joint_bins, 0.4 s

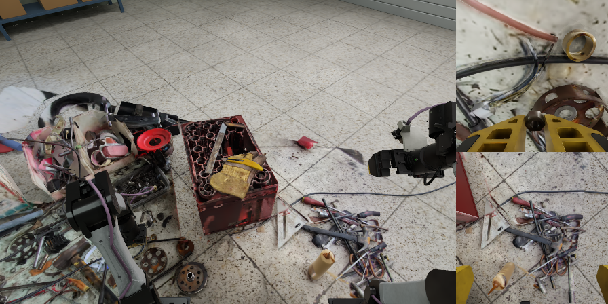R joints -13 78 98 -82 -7 -12, 282 -355 489, 48 1 -88, 1 -100 0, 94. L joints 28 122 52 -23 0 16, 246 445 72, -6 -3 -100, 22 -98 1, 13. Camera -128 74 1007, 67 2 -74, 1 -100 -2

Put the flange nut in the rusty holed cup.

128 128 128 128 128 128 255 114 102 79 152 128 114 0
